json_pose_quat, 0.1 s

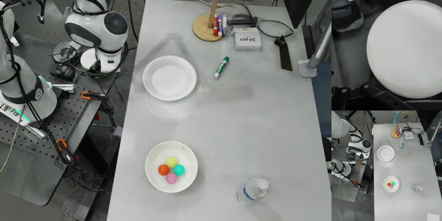R 143 236 88, -39 10 -91, 23 97 1, 88. Camera 604 -292 985, -15 43 -89, 94 34 0
{"arm": {"position": [0.143, 0.236, 0.088], "rotation": [0.205, -0.114, -0.972, -0.027], "gripper": 0.088}}

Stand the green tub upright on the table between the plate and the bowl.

{"arm": {"position": [0.139, 0.236, 0.089], "rotation": [0.206, -0.113, -0.972, -0.026]}}
